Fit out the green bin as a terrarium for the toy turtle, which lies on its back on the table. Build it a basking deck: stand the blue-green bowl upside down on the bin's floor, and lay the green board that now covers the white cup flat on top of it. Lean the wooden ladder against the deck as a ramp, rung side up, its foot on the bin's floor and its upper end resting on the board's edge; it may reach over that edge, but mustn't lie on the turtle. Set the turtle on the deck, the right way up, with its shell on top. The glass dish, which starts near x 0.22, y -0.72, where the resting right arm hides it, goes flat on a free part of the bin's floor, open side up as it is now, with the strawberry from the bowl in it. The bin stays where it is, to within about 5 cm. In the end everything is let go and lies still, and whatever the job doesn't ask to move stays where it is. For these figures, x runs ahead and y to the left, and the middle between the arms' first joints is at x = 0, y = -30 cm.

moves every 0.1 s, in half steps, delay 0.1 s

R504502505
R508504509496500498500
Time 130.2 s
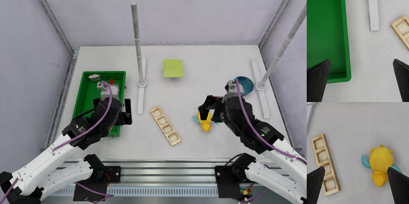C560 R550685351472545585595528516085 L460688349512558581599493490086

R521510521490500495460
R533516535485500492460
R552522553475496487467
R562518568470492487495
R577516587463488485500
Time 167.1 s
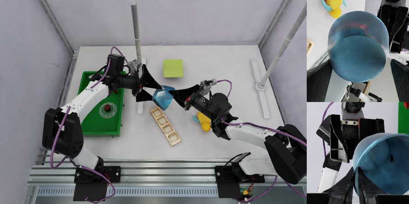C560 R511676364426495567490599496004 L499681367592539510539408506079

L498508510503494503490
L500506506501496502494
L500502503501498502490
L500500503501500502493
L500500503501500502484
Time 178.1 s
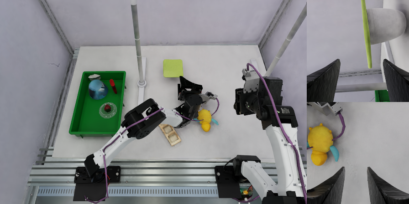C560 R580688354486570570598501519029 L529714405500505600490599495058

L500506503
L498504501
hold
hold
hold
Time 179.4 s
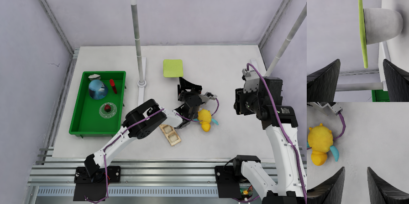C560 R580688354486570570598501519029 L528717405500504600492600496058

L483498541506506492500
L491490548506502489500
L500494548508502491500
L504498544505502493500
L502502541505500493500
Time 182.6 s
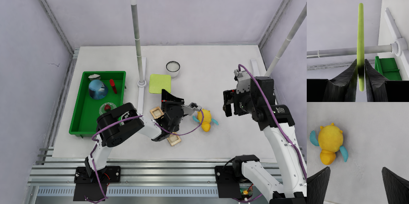C560 R571689354480571568596500527073 L504705383504509599496599491008

R377584494472498490500 L316468476496490490493
R370592495471502488500 L313476505495492491493
R366590496472502487500 L317482520495498494493
R363582498477502489500 L331490532493504495493
R354566504482502492500 L340500537492510499493
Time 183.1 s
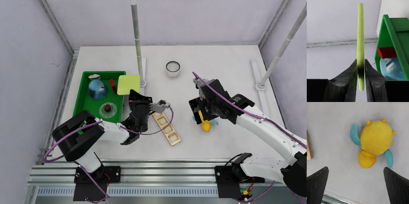C560 R543705351478585548591501541075 L467698381496511599503599489008

R354562506483500493500 L354508540489514502493
R357566504483498493500 L367514543488518505493
R378570501485498492500 L390522538488522505493
R395572496488498492500 L409528535487524503493
R427562493489498494500 L442538525487526503493
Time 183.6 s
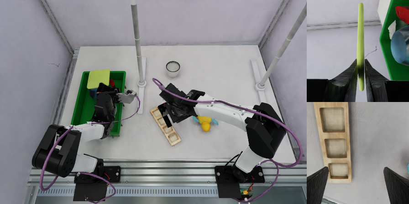C560 R515719352480592534588502548075 L432698391492516598507599484008

R448554492492500494500 L468542521491524502493
R472534493495502497500 L498544513494522502493
R485522492 L511536509500518503493
R494512490 L514510504508512503493
R498508489 L507496499511508504493
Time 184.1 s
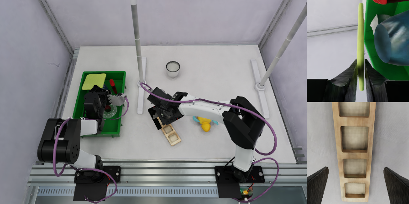C560 R506726352480593531587502549075 L425708394500526596505596474008

R499510487 L502488496511504504493
R502510487498500494500 L499486493511502504493
R502510487498500494500 L498488491508500503493
R504510489498500494500 L498492491505500503493
R505506493 L498494491505500503493
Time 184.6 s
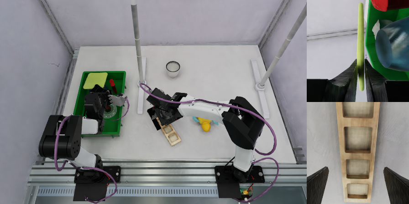C560 R505727352480593531587503549075 L426708395503523597505597476008

R507504496 L496494493
R509502498 L497492497
R507500499 L499492498
R506500500 L500494500
R504500502
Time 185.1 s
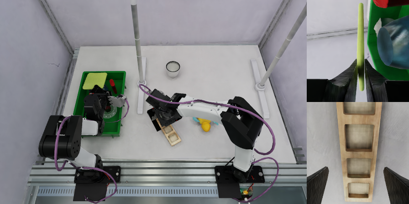C560 R505728350481594530587502549075 L426707394503521598504598479008

hold
hold
hold
hold
L494504500
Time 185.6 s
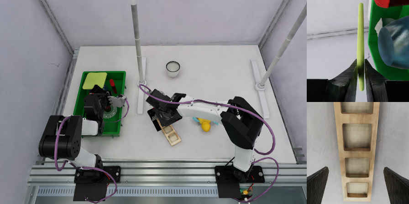C560 R506728351482594530587501549075 L426707394503521598503598479008

L489508502
L484516503
L484522506
L490526506
L495522504
L500514503
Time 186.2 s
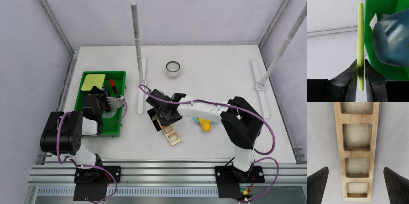C560 R506728351482594530587501549075 L423711394501522597504597478008

L500514503
L500514503
L500514503
L500510503
L500506503
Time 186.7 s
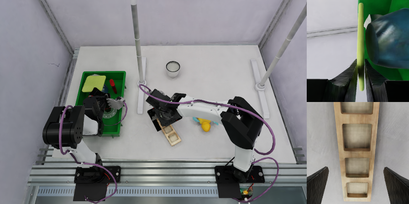C560 R506728351482594530587501549075 L423714394502522597504597478008

L500504503
hold
hold
hold
L500504500
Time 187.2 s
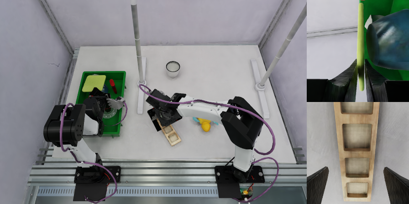C560 R506728351482594530587501549075 L423714395502521598504598479008

hold
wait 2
R500490500
R500482500
R504464499502502499500 L500500500500498500540
R513448497 L500500500500498500540
